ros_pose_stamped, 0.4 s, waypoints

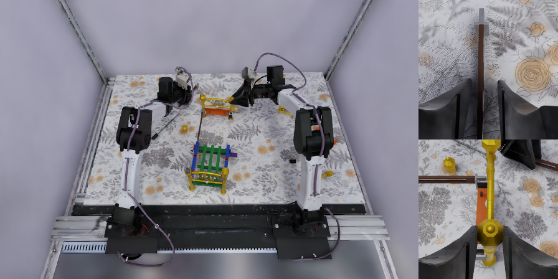R 495 -76 143, 12 97 -22, 99 -12 1, 25. L 624 130 27, 75 -54 -39, -59 -81 -2, 27. Camera -180 10 949, 51 2 -86, 0 -100 -2
right_pose: {position: {x: 0.4949, y: -0.0763, z: 0.1433}, orientation: {x: -0.584, y: -0.520, z: -0.470, w: 0.409}}
right_gripper: {position: 0.0251}
left_pose: {position: {x: 0.6242, y: 0.1297, z: 0.0266}, orientation: {x: 0.791, y: -0.264, z: 0.528, w: 0.163}}
left_gripper: {position: 0.0275}

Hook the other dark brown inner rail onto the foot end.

right_pose: {position: {x: 0.4958, y: -0.0780, z: 0.1420}, orientation: {x: -0.589, y: -0.520, z: -0.467, w: 0.405}}
right_gripper: {position: 0.0000}
left_pose: {position: {x: 0.6238, y: 0.1315, z: 0.0241}, orientation: {x: 0.799, y: -0.256, z: 0.521, w: 0.160}}
left_gripper: {position: 0.0286}
